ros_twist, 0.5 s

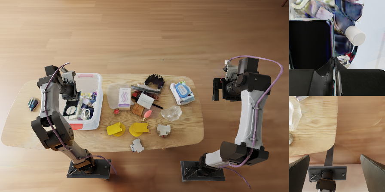R 278 -360 302, 45 -1 -89, -1 -100 0, 87. L 345 406 168, 42 -16 -89, 5 -98 20, 2. Camera -129 11 961, 53 1 -85, 2 -100 0

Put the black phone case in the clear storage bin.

right_twist: {linear: {x: 0.000, y: 0.000, z: 0.000}, angular: {x: 0.00, y: 0.00, z: 0.00}}
right_gripper: {position: 0.087}
left_twist: {linear: {x: 0.000, y: 0.003, z: -0.034}, angular: {x: -0.03, y: 0.02, z: 0.00}}
left_gripper: {position: 0.000}
